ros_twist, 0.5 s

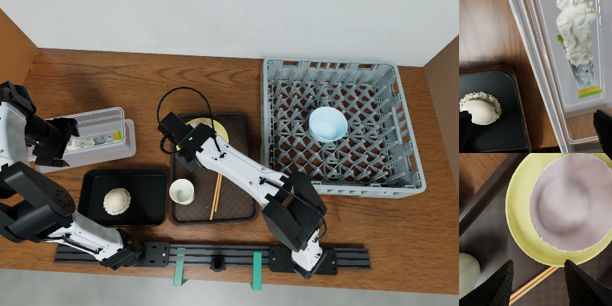R 299 82 119, 29 11 -95, 73 -66 14, 45. L 285 454 150, 0 -1 -100, 100 -5 1, 94. Camera 35 -22 841, 35 0 -94, 4 -100 1

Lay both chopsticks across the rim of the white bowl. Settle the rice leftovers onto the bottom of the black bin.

right_twist: {linear: {x: -0.089, y: -0.093, z: -0.020}, angular: {x: 0.11, y: 0.33, z: -1.27}}
right_gripper: {position: 0.046}
left_twist: {linear: {x: -0.197, y: -0.151, z: -0.044}, angular: {x: 0.01, y: 0.04, z: -1.29}}
left_gripper: {position: 0.095}
